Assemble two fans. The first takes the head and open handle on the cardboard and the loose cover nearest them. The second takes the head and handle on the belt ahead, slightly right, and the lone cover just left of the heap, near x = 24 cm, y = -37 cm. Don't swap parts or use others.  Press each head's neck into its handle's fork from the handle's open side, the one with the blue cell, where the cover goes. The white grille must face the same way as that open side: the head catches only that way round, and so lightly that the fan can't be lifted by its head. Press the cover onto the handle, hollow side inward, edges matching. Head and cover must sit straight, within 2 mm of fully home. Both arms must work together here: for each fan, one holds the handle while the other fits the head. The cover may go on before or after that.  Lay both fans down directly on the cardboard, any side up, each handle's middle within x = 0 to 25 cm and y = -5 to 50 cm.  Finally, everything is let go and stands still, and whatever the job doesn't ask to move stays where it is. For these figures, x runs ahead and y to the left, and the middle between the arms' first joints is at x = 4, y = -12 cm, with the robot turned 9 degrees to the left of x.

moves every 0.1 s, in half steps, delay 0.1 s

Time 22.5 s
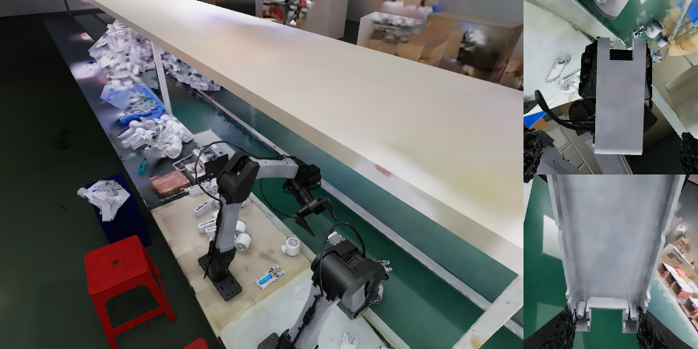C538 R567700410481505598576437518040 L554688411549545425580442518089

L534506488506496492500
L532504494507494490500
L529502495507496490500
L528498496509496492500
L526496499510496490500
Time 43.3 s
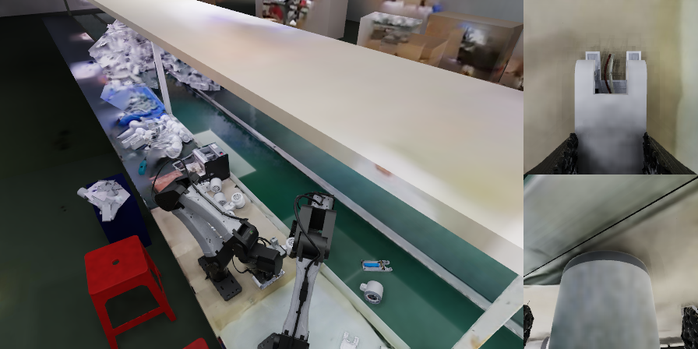C538 R529727426452587503492499400094 L506725397532591528560503420040

L505498504
hold
hold
hold
hold
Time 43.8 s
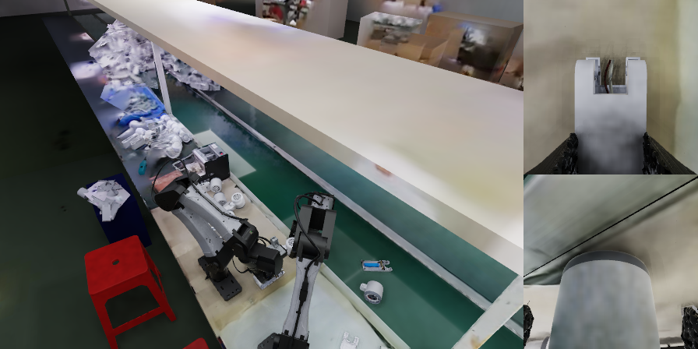C538 R529727426451587503492499400094 L506725397533590529560503420040

L499502502
L500504500
L502508501
L504512501
L504516501
L504518501
L503520500
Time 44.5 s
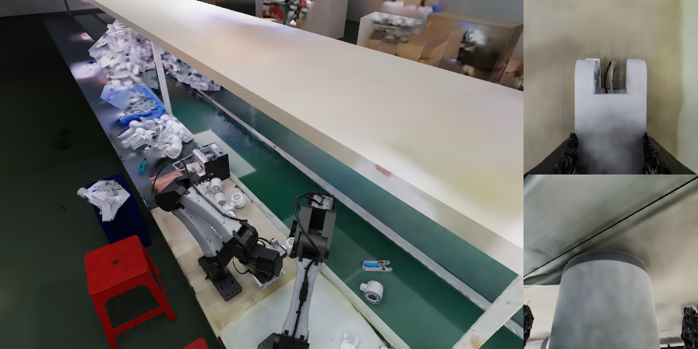C538 R529727426451587503492499400094 L507727397535589529561502421040

L502520501
L502520501
L502522501
L500520500
L500518500
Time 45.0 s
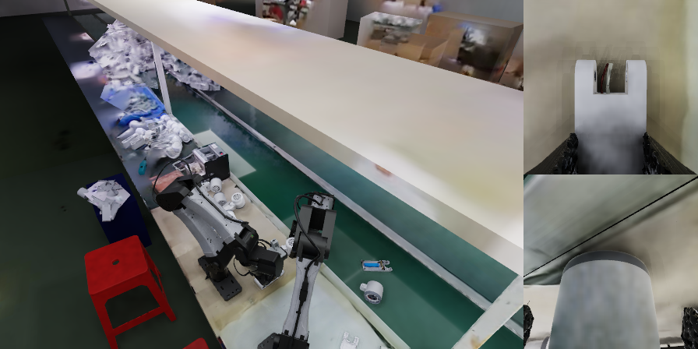C538 R529727426451587503492499400094 L507729398535589529561502421040

L503516500
L503514500
L501514498
L501514498
L501514498
L501514498
L503514500
L503514500
L501514498
L501514498
L501514498
L501514498
L501514498
L501516498
L501518498
L501518498
L501518498
L501518498
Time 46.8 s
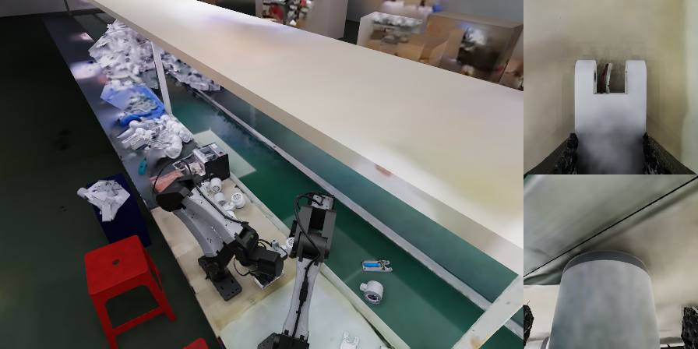C538 R529727426451587503492499400094 L508729398535589529561502420040

L501518498
L501518498
L501516498
L501516498
L501516498
L501516498
L501516498
L501516498
L501516498
L501516498
L501516498499500502514
L501516498499500502511
L501516498499500502510
L502508497
L504502498
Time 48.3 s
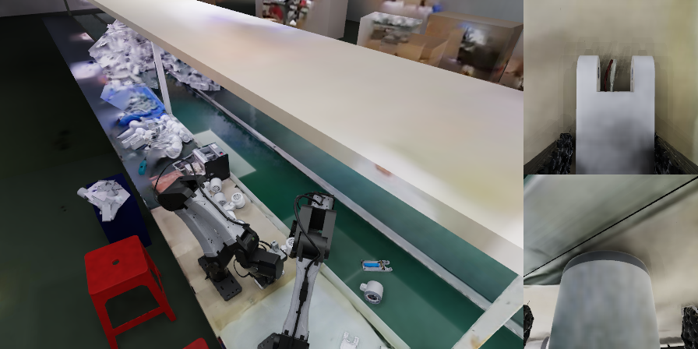C538 R529727426451587503492499400094 L507731398534589529561503421050

L500504497
L497504500498500503500
L496504499
L494506501495500504500
L494506498495500504500
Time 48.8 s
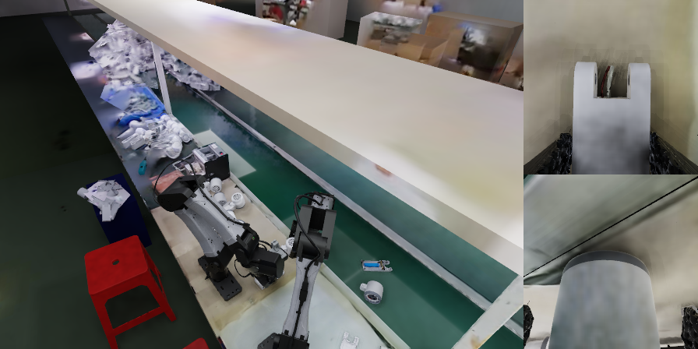C538 R529727426451587503492499400094 L508731398534589529562502421050

L494504498495502504500
L496502492495502504500
L496502492495504504500
L496504492495502504500
L496504492495502504500
L496502492495502504500
L496504492495502504500
L496504492495502504500
L496504492495502504500
L496504492495502504500
L496504492495502504500
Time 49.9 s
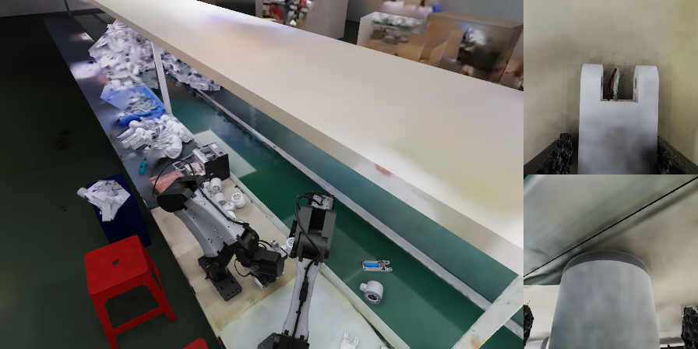C538 R529727426451587503492499400094 L508732399534589529563502422050

L496502492495502504500
L496502495
L498500496
L498500496
L498500496
L498500496
L498500496
L498500496
L498500496
L498500496
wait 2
R500500500500500500460 L501500498500502500460
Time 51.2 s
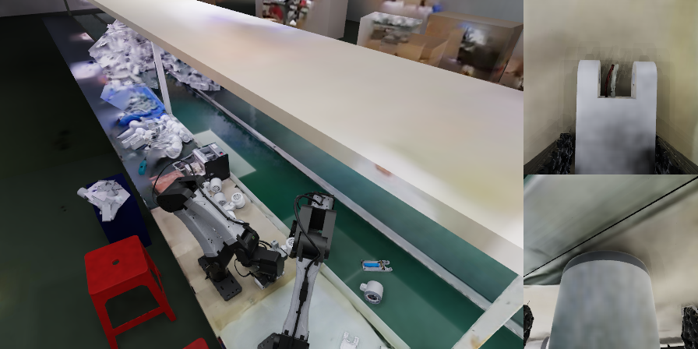C538 R529727426451587503492499400094 L508732398533590528562501422050

R500500500500500500460 L501500498500502500460
R500500500500500500460 L499500502500500500461
R500500500500500500460 L499500502500500500461
R500500500500500500460 L499500502500500500461
R500500500500500500460
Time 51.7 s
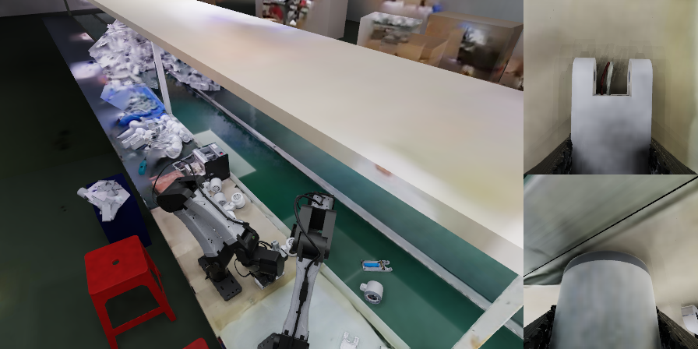C538 R529727426451587503492499400054 L508732398533590526562500421041

R500500500500500500460
R500490500
R500480500
R500456500503496500490 L499498502
R497432500505494496490 L499496502
R492418497513484493490 L499480502
R489410492521476489490 L499466502
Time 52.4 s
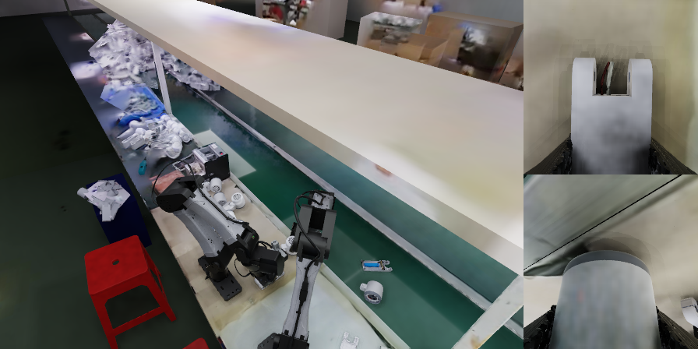C538 R529724427451587502493499400054 L508732397533591525561500421041

R484402488531466483490 L500446513511496496490
R480394487539460479490 L503434522519494495490
R479400481541458476490 L500432543534490491490
R481412478539456475490 L497432563548486486490
R485422483538456474490 L496446575556482482490
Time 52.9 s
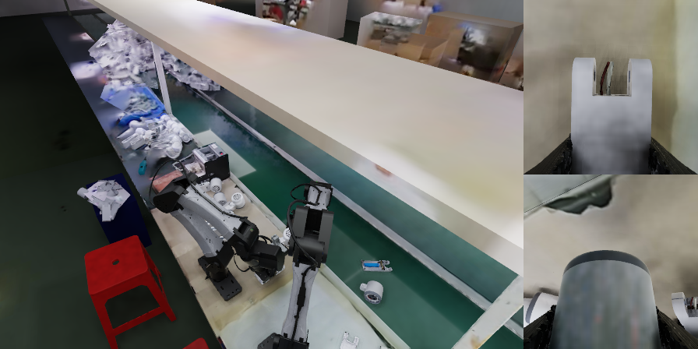C538 R524709425456589509515517403054 L507723400534588532562505421041

R487424490541456473490 L498452582561480479490
R494442495533468477490 L503462565549484479490
R495450496531472479490 L503476562547484481490
R497456500530476480490 L499488560546486482490
R499462502528480483490 L499494554542488484490
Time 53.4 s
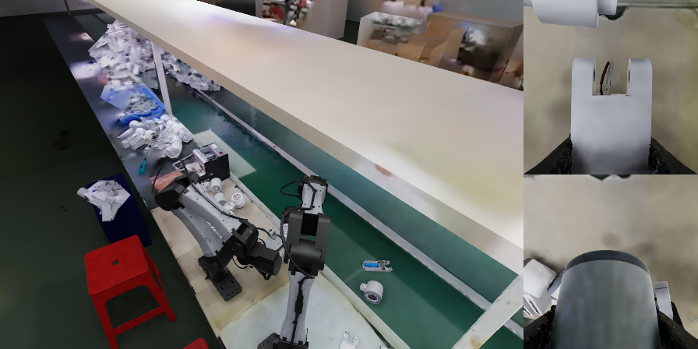C538 R522703422461591513533527410054 L507719408537577552567516428041

R498470506525484484490 L506490542535492484490
R498480509523490487490 L513486530527494481490
R499484512520492487490 L513484523522494481490
R500484513518494489490 L511484518519496485490
R501482516520496487490 L509484514515496487490
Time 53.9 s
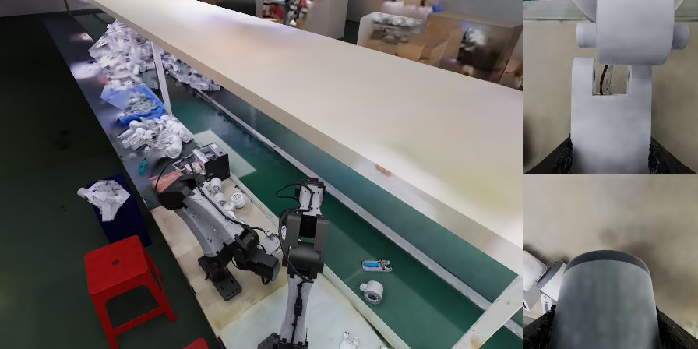C538 R520704421462591513540529413054 L506720413537569563570524433041

R500486513518496489490 L507486513514498488490
R500484513518496489490 L506488512514498488490
R502480514518498489490 L506488512514498488490
R502480514518498489490 L506488512513498490490
R502476514518498489490 L506488512513498490490
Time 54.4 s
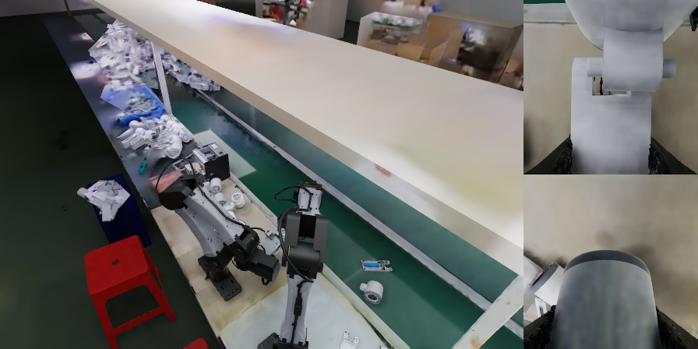C538 R519706421462592513541529413054 L506720413537568563571524433041

R503472515517498491490 L506486512513498490490
R505468514517498491490 L506488512513498490490
R505468514517500491490 L505488514513498490490
R505468514517500491490 L505488514513498490490
R505468514517498491490 L505486514514498491490
R505468514517498491490 L506486512513498490490
R506468512517498491490 L506486512513498490490
R505468514517500491490 L506486512513498490490
R505468514517500491490 L506486512513498490490
R505468514517498491490 L506486512513498490490
R504468511517498491490 L506488512512498491490
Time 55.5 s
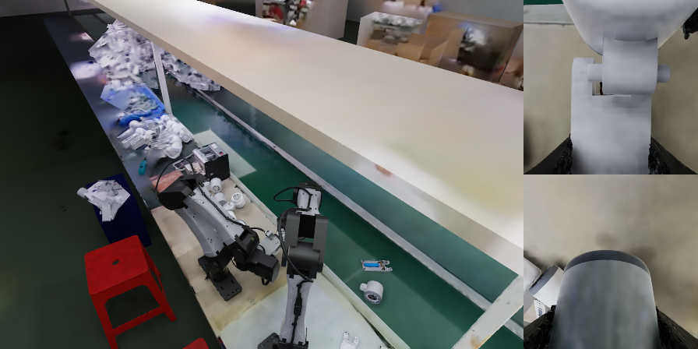C538 R519707421462592514541530414054 L506720414538567564571523433041

R504468511517498491490 L504488511510498493490
R504468511516500492490 L506490509509498494490
R504470508514500491490 L505490506508498496490
R504470508514498491490 L505492506506498495490
R504472508514498491490 L504492505506500495490
